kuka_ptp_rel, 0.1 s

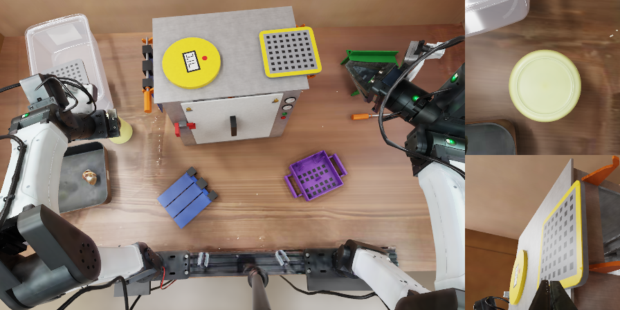R joints -15 72 56 1 -56 58, 379 -208 331, 74 65 -16, 11 -35 -93, 0. L joints 21 92 68 -41 6 16, 356 378 132, 41 4 -91, 10 -99 0, 92. Camera 64 30 783, 30 0 -96, -2 -100 -1

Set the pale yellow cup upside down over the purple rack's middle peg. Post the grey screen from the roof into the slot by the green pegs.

R: PTP_REL {A1 -1.72, A2 1.05, A3 -3.91, A4 9.79, A5 -2.62, A6 7.06}
L: GRIP(91.8)
